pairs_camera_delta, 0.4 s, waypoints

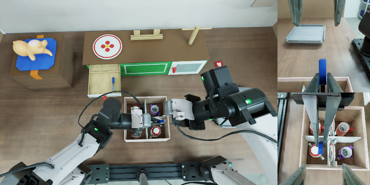R 118 82 560, -61 28 74, -3 -95 32, 38. L 63 108 613, 98 6 21, 2 94 -35, 7. Camera 791, 0 -35 -94

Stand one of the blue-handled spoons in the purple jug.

R: position x=-29 y=+15 z=+35 rotation rx=-0.7 ry=+0.6 rz=+0.0 grip=+1 | L: position x=+1 y=-4 z=-2 rotation rx=+0.6 ry=+0.0 rz=-0.5 grip=-4
